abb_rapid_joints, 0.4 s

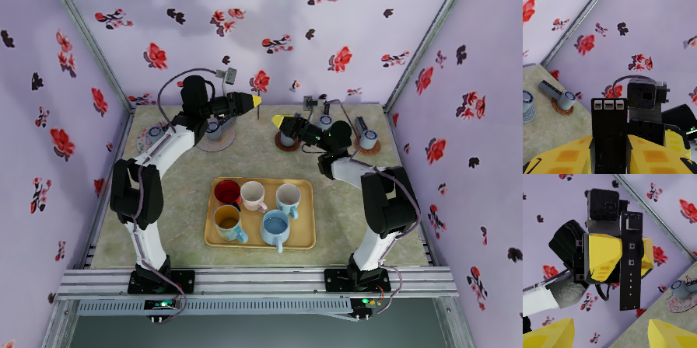R joints 16 101 56 67 -52 63, 396 -52 319, 32 92 23, 71 -8 -70, 47. L joints -18 109 89 19 57 -42, 449 7 342, 25 -97 -1, -70 -19 69, 19. Camera -168 2 960, 51 -1 -86, -1 -100 1
T_ROB_R: MoveAbsJ [16.3,101.3,56.1,66.9,-52.4,62.8], vmax, fine, tool0;
T_ROB_R: g_MoveTo 47.4;
T_ROB_L: MoveAbsJ [-18.3,108.9,88.7,18.6,57.3,-41.8], vmax, fine, tool0;
T_ROB_L: g_MoveTo 19.5;

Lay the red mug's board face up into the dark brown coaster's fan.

T_ROB_R: MoveAbsJ [17.5,105.3,57.9,76.9,-49.4,71.9], vmax, fine, tool0;
T_ROB_R: g_MoveTo 46.3;
T_ROB_L: MoveAbsJ [-17.4,109.2,86.5,35.7,61.5,-56.6], vmax, fine, tool0;
T_ROB_L: g_MoveTo 0.0;
